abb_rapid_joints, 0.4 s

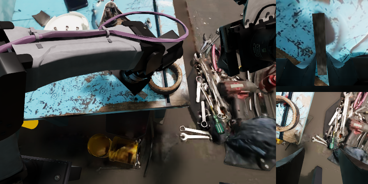R joints 21 77 61 -35 -4 -5, 313 -180 159, 55 29 -78, 46 -89 0, 61. L joints -48 121 86 -61 -25 -105, 279 60 17, 24 35 -90, 82 -57 0, 18. Camera 54 -17 562, 35 10 -93, 12 -99 -6
T_ROB_R: MoveAbsJ [20.9,77.2,60.9,-35.0,-4.2,-5.1], vmax, fine, tool0;
T_ROB_R: g_MoveTo 60.8;
T_ROB_L: MoveAbsJ [-48.0,120.9,85.6,-60.9,-24.6,-104.8], vmax, fine, tool0;
T_ROB_L: g_MoveTo 17.9;

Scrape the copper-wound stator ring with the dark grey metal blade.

T_ROB_R: g_MoveTo 60.0;
T_ROB_L: MoveAbsJ [-48.1,120.7,84.5,-61.2,-24.4,-104.3], vmax, fine, tool0;
T_ROB_L: g_MoveTo 4.6;
